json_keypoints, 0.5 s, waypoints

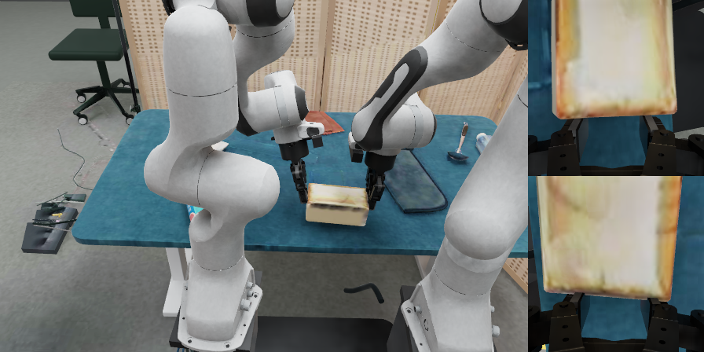R 293 -103 79, -14 5 -99, 99 2 -13, 40. L 288 77 82, -36 -27 -89, -93 -1 37, 40. Camera -572 82 821, 78 9 -62, 12 -99 0
{"right": {"points": [308.8, -109.2, 197.4, 263.0, -103.3, 82.7, 322.2, -102.1, 74.7]}, "left": {"points": [330.5, 109.3, 189.9, 259.8, 77.1, 93.7, 315.3, 77.7, 71.3]}}

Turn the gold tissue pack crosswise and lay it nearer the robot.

{"right": {"points": [299.5, -95.4, 176.1, 254.6, -89.3, 61.0, 313.8, -84.0, 53.7]}, "left": {"points": [308.1, 98.8, 163.4, 243.8, 61.5, 64.6, 299.6, 66.7, 44.3]}}
